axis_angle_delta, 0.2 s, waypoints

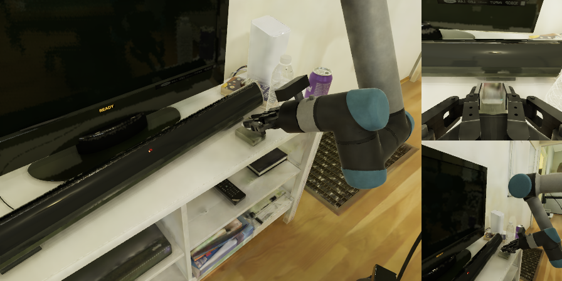R 481 150 354, 85 6 -53, 8 -100 0, 28. Camera 123 615 768, 57 -51 -64, -66 -75 1

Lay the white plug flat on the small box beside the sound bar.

position: -0.2 0.1 -0.9; rotation: 0.13 0.95 0.29 0.4; gripper: 1.0
